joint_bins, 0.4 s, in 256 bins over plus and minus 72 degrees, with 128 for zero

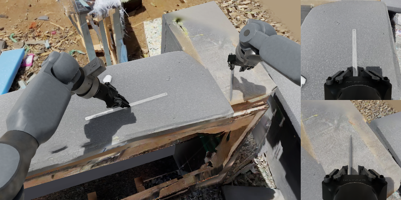R joints 42 43 -103 57 152 -37 39, 685 -545 38, 39 -25 -89, -53 -85 0, 26. L joints -19 -89 77 -23 -55 16 66, 679 -120 10, 4 -60 -80, -100 -5 -1, 13. Camera 90 -4 810, 58 -20 -79, -32 -95 0

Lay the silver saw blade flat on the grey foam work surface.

131 125 134 131 128 124 136 68 122 133 127 120 127 132 129 0
